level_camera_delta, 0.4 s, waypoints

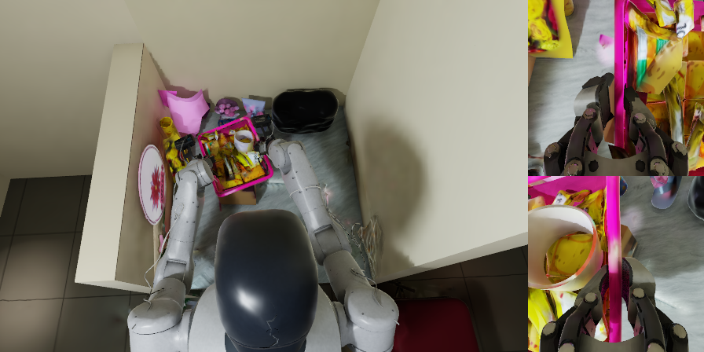R -39 1137 609, -42 72 55, 90 24 36, 14. L -244 1134 538, -5 79 61, 90 -22 37, 10. Camera 1384, -2 92 38, 100 2 0

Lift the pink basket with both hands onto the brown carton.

R498504499500500500486 L498506499499500500490
